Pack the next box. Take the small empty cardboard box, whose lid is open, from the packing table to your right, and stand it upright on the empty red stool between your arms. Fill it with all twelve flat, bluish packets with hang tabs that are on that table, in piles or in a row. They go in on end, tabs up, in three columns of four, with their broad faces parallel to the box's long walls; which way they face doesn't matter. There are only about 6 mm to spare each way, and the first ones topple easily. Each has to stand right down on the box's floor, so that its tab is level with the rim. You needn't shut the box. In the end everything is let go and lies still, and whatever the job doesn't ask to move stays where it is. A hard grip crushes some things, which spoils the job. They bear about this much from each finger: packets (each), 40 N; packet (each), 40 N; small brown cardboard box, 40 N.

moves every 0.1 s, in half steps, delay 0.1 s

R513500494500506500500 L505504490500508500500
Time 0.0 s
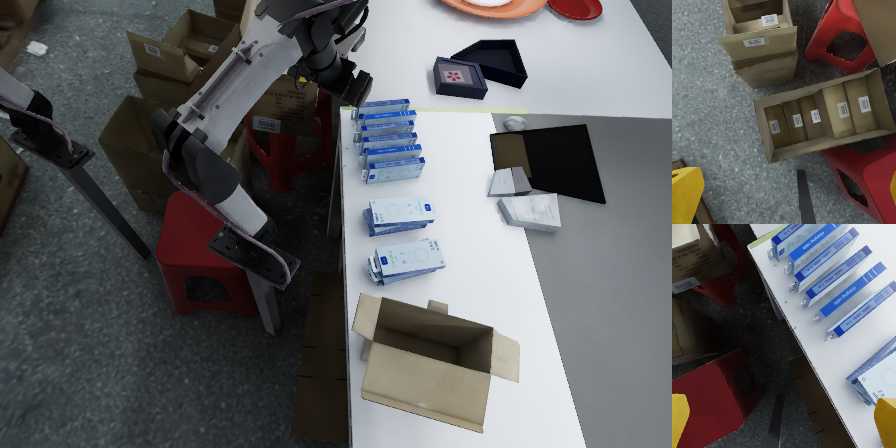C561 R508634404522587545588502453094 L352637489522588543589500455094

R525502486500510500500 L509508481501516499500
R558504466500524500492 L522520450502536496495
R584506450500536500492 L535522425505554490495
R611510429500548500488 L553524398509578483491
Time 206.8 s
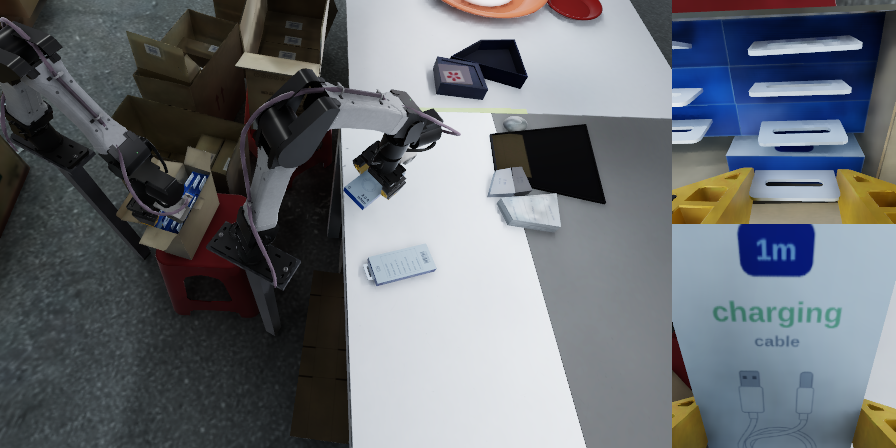C561 R534696393487599511574517434066 L399732383493600500472498404040

R371490575544384519500 L500506497493498504500
R367488567547386519500 L500506497493498504500
R364486562550388519500 L500506497493498504500
R360484552553390519500 L500504497494498503514
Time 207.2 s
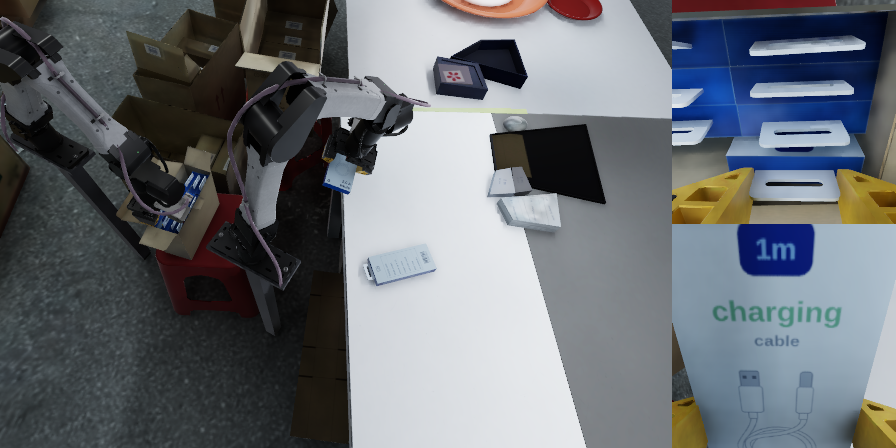C561 R514694404471594517595531491066 L399733383493600499472497404040

R359480544557390521500 L499502496494498503506
R358476535560392521500 L500486497
R357474527564394523500 L504472504
R356472517568396524500 L511432512502498493500
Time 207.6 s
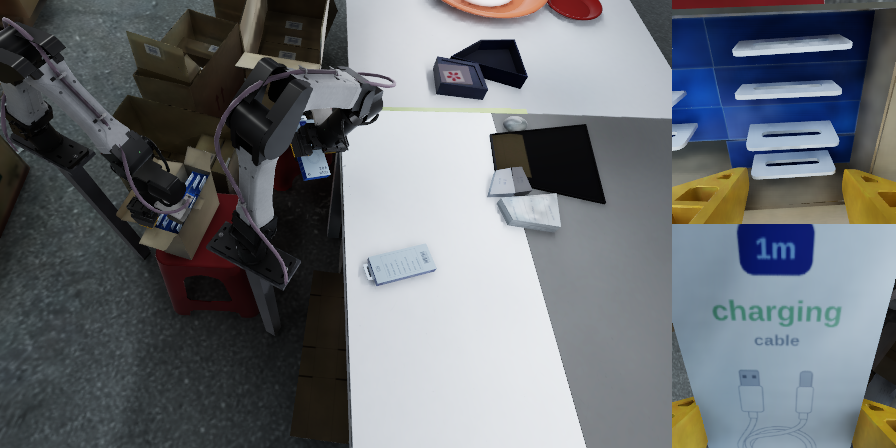C561 R493692410453587518580533550066 L398733382490599495472492404047

R355470510570398526500 L518392516501498486500
R370470502565410527500 L538348530497496464504
R383470499561420528500 L550326543495494450500
R414476497548442523500 L544320563498492448506
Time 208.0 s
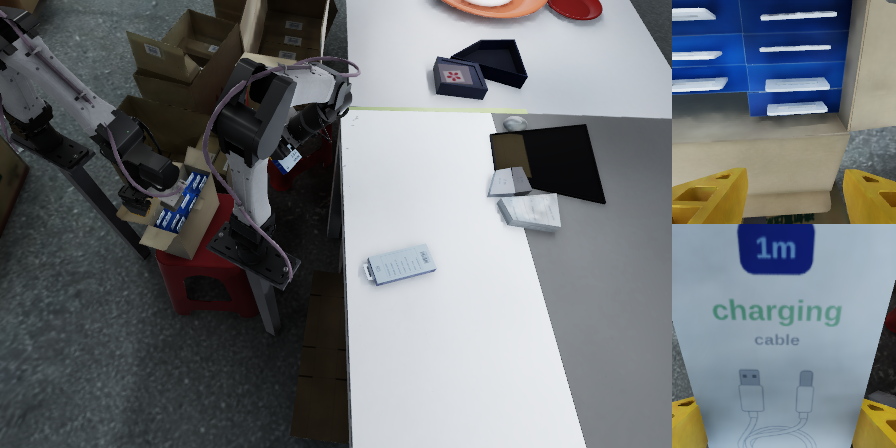C561 R473688411437577514540516590066 L398718384495600492474491404048

R435480497537458520500 L532326574501492450500
R460486498522478515500 L538334577504494451506
R473490497512488513500 L550334579504494448505
R480494496504494513500 L590344578503494443506
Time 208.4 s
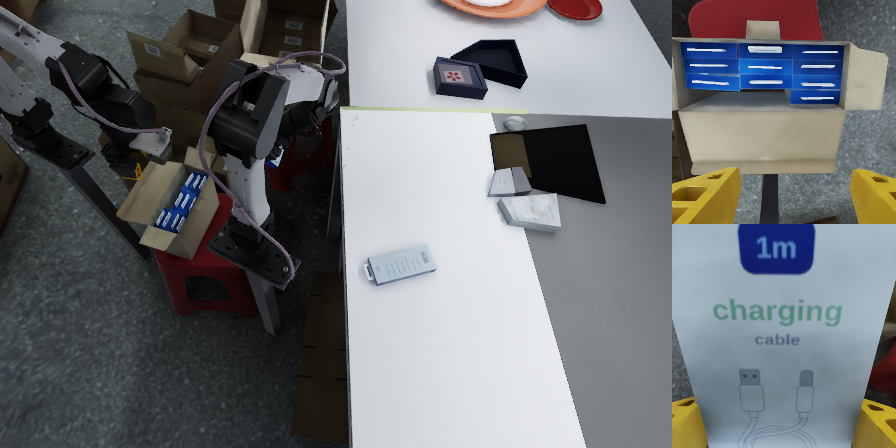C561 R465686411431571512519502598066 L401695393514598488476491403055

R483496496501498510500 L618350576503492441500
R485498498498498510500 L640378573503494443506
R485498498498500510500 L651398568502494446505
R489498497500500508500 L642422560503496456505
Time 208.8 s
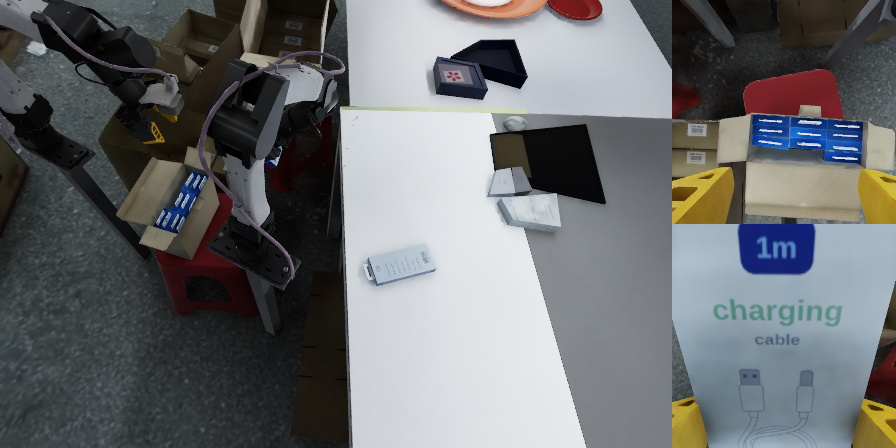C561 R464686411430570513517500599066 L418674404542590487480495402062

R492500497498500507500 L624438552503496465500
R496502498 L590444537501498472500
L567448526501498477500
L539454516501498483500
